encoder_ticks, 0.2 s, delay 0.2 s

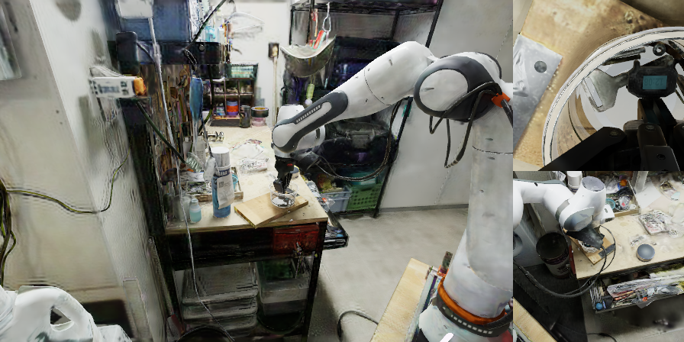R joints 2 14 -6 -116 9 129 -25, 589 -22 48, -1 8 -100, -26 96 8, 6. Camera 87 641 560, 62 -65 -44, -72 -70 1
2075,2205,1974,733,2154,3517,1762,6

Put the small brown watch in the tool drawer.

2075,2139,1961,791,2132,3386,1777,0
